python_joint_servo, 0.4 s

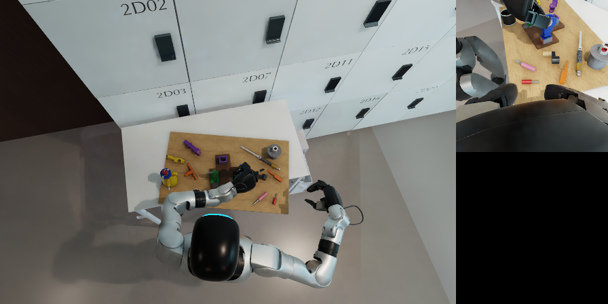R joints 18 -64 -25 1 15 16 35, 237 -316 156, 14 80 -58, 97 -22 -7, 30, tips -27 66 136, -28 103 128, -55 42 57. L joints -53 16 -85 13 92 25 -11, 333 -70 96, 68 11 -72, 16 -99 0, 23, tips 25 66 128, 31 98 126, 56 43 50. Camera -14 -21 1181, 36 2 -93, 8 -100 1
right.servo_j([0.310, -1.117, -0.441, 0.017, 0.270, 0.284, 0.619])
right.gripper.move(0.030)
right.move_thumb(-0.027, 0.066, 0.136)
right.move_index(-0.028, 0.103, 0.128)
right.move_middle(-0.055, 0.042, 0.057)
left.servo_j([-0.925, 0.282, -1.487, 0.219, 1.613, 0.443, -0.196])
left.gripper.move(0.023)
left.move_thumb(0.025, 0.066, 0.128)
left.move_index(0.031, 0.098, 0.126)
left.move_middle(0.056, 0.043, 0.050)

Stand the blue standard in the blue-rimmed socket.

right.gripper.move(0.037)
right.move_index(-0.028, 0.103, 0.127)
left.servo_j([-0.910, 0.271, -1.490, 0.244, 1.619, 0.454, -0.173])
left.gripper.move(0.000)
